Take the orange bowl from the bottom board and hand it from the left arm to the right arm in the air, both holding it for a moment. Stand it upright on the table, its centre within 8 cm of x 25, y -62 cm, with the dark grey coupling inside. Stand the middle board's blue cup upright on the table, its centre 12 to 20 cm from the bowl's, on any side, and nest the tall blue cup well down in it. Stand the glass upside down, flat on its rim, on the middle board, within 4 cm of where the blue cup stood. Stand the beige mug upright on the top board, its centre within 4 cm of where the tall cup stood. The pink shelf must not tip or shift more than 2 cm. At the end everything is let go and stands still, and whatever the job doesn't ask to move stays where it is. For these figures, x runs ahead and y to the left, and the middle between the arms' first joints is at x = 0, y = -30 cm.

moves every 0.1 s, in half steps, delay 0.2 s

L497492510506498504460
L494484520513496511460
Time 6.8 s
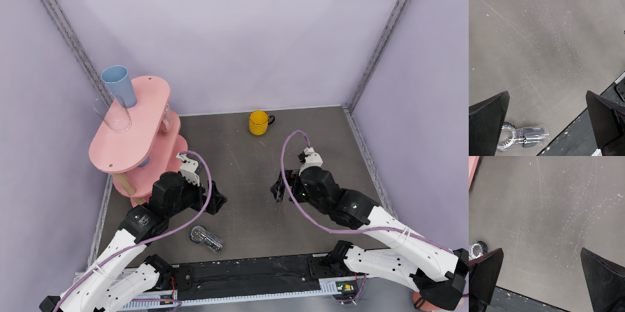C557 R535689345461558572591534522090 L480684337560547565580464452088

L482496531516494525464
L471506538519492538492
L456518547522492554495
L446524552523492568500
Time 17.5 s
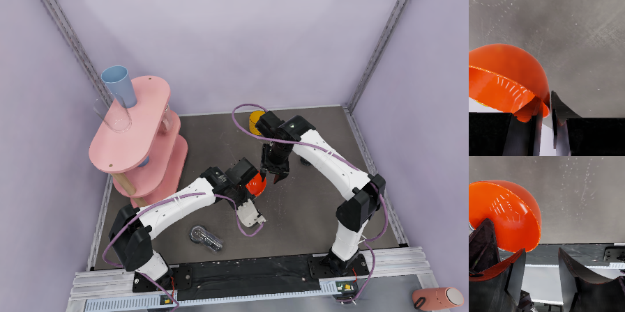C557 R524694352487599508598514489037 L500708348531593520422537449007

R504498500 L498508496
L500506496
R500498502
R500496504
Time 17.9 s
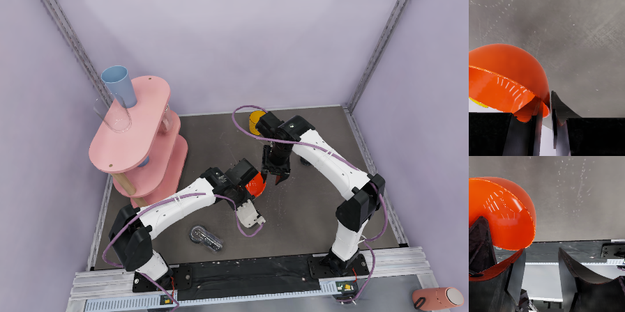C557 R525694351488599507599512489037 L499709348531593519422536449007

R500496504
R500496504
R500496504
R500496504
R500496504
R490496503498502504500 L500500500
R482498505494504506500
R473522510488504503500
R467548511484504503500
R469564508482504501500
R470568504484504503500
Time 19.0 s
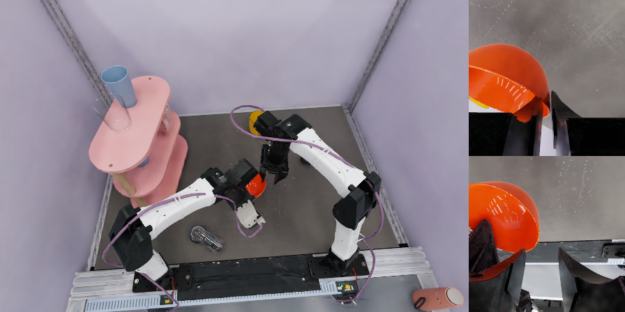C557 R524696352490599504599511488037 L499709348530593519422536449007

R478552498490504503500
R485538493494504506500
R489522493498504506500
R490514493498502506500
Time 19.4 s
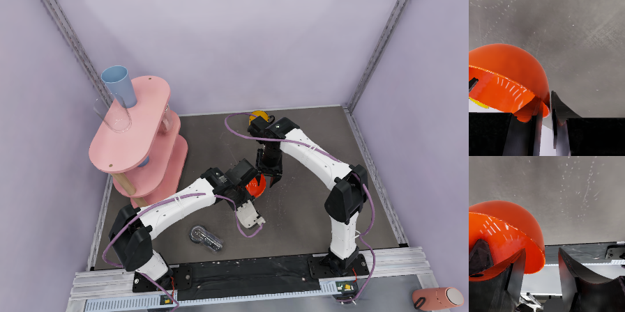C557 R522704353492600497599508487037 L499709348530593519422536449007

R498504494500502502500
R504498496500500500500
R504498494
R505498492
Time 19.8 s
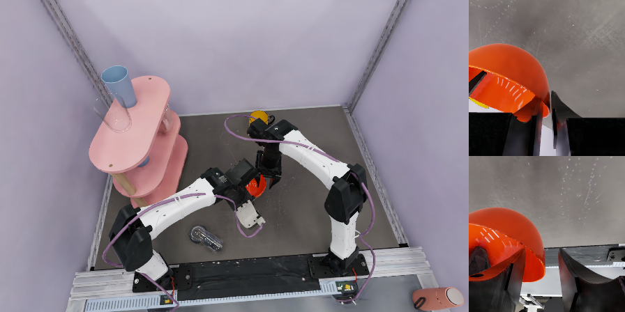C557 R521707353492600497599507486037 L499709348531593519422536449007

R502498494
R502498494
R502498494
R502498494
R502498494
R502498494
R502498494
R502498494
R502498494
R502496496
R500494498
R500492498
R500492500
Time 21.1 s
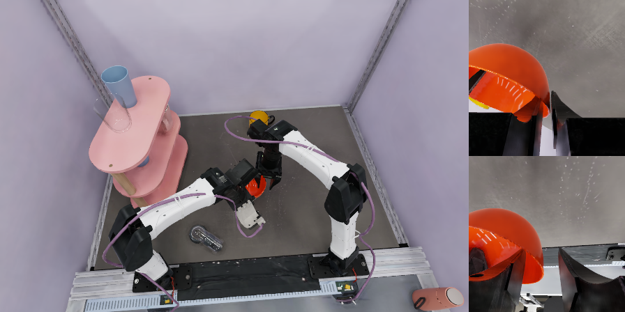C557 R522707353493600496599506486037 L500709348531593519422536449007

R498492500
R498492500502500502464
R498492500502500502464
R498492500502500502476
R500492502502506502494 L494502500
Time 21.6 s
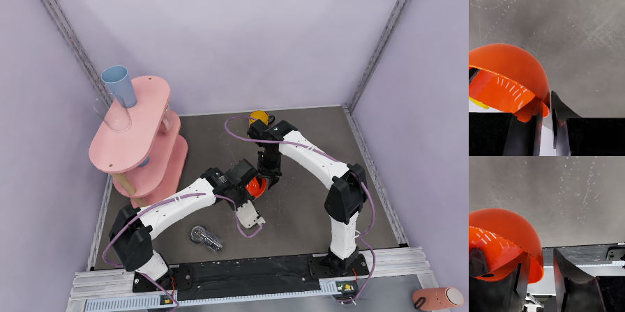C557 R522707352493600496599506487017 L500709348531593519421536450007

R498492502502506502494 L494502500
R498492502502506502494 L494502500
R498492502502506502494 L496502498
R498492502502506502494 L496502498
R498492502502506502494 L496502500
R498492502502506502494 L494502500
R498492502502506502494 L494502500
R498492502502506502494 L496502498
R498492502502506502494 L496502498
R498494502502506502494 L496502498
R498494502502506502494 L494502500
R496494502 L494502500
R494494500 L494502500
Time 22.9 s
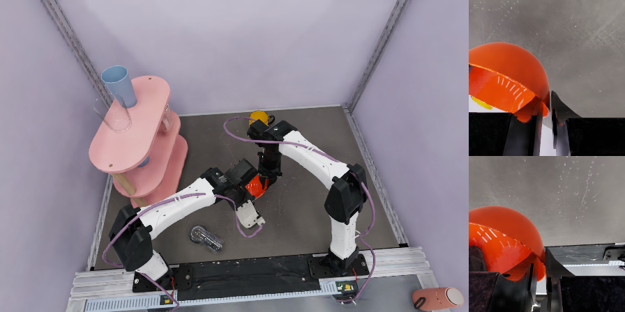C557 R522707352493600496599506489007 L500709348532593519421537451007

R494494500 L494502498
R496494500 L494502498
R496494502 L494502498498496502540
R496494502 L494502498498496502540
R496496504 L494502498498496502540
R496500504 L498500500500496500540
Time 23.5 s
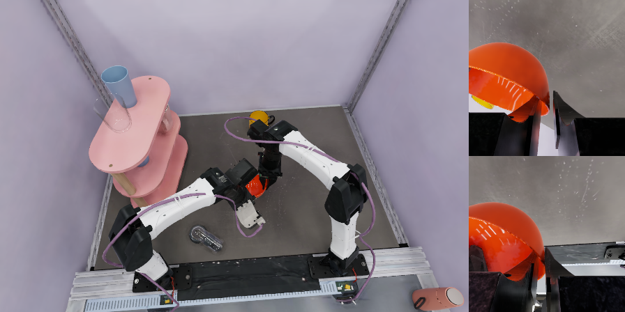C557 R522707352493600495599506486006 L500709348531593519421537451027

R498502504502492502495 L500500500500498500540
R498504504502490502495 L500500502502498500530
R498504504502490502495 L500498502502498500506
R498504504502490502495
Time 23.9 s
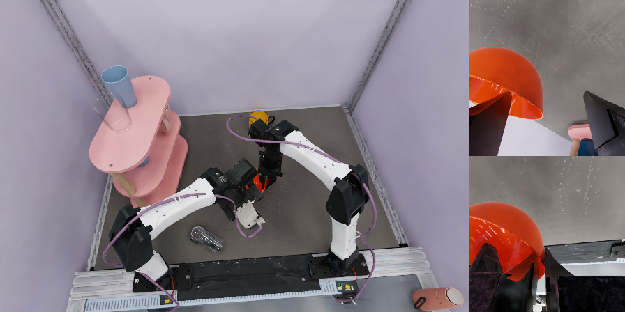C557 R522706352493600496598507482006 L499709347531593518421536449085

R498504502502490502495
R498504502502490502495
R498504502500490502495
R500504502500490500495 L492478505504498500500
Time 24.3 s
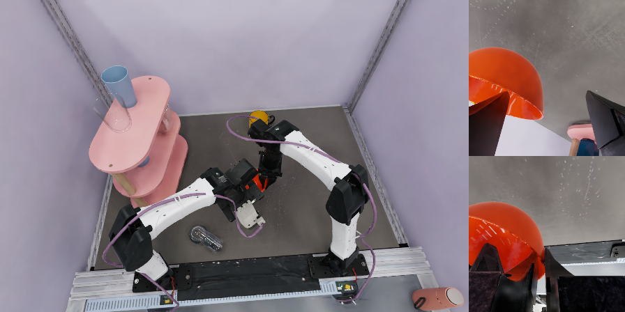C557 R522706352492600496598507482006 L499709347531593518422536449088

R500506502500490500495 L485456507508498499500
R498506502500490500495 L469438506508496503500
R498506502500490500495 L460418503512496505500
R500506502500490500495 L433394509517492513500
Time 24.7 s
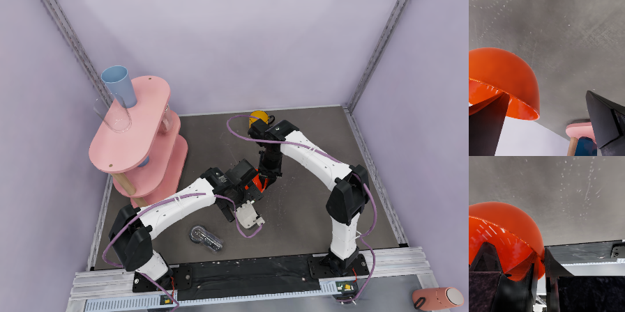C557 R522706352492600497598507482006 L498709347528594518421534448088

R500506502500490500495 L405384515522486524500
R497500508503486508495 L373400530527476544500
R493496511507484517495 L350422542527468560500
R508506521510480525495 L336436549529462570500
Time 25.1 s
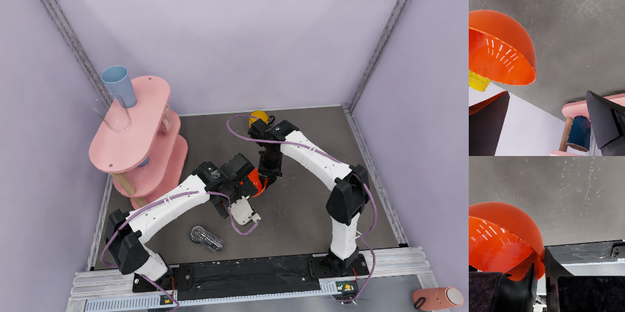C557 R522706352492600497598507482006 L491698348521595525422532447088

R526516530510476529495 L329438555530458573500
R567528539512476529495 L333438555532454575500
R595536548514476529495 L337434553532454575500
R625540544516478523495 L346432550531454571500
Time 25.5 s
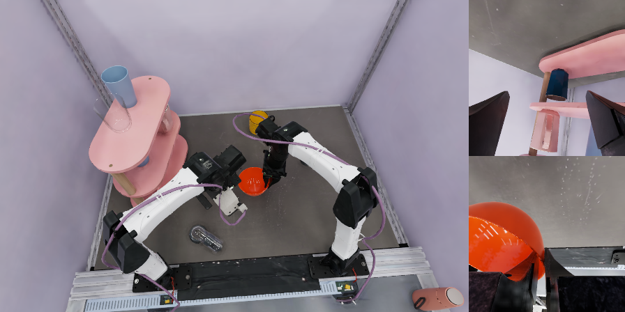C557 R525706354484599499597515483006 L470689355488592537425516436088

R643538539517480519495 L350430546531454567500
R648536532517484513495 L361434537528456558500
R652540526513486509495 L373440528524458552500
R651552520510490505495 L398450518517466539500
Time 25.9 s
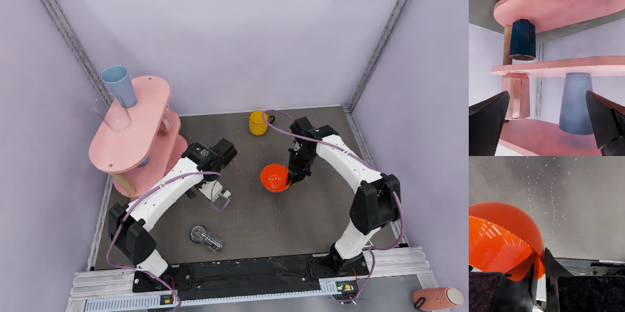C557 R547712359476597503595524479006 L448683362453579540438503421088

R649564516506492502495 L419460510512472529500
R632574508504494504495 L442468503509480519500
R614578505504494504495 L458472499505486514500
R578580504502492506495 L472474500503492510500
